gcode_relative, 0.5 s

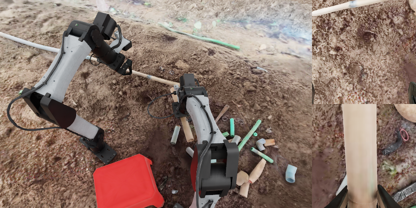R 336 16 504, 25 20 -95, 75 -66 6, 29. L 272 308 669, 44 -2 -90, 2 -100 3, 98. Camera -76 -145 1186, 45 35 -82, 61 -80 0

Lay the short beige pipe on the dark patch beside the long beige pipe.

T1 G91 G1 X-48.4 Y86.3 Z-58.7 A-0.1 B1.0 C1.2 S0.0
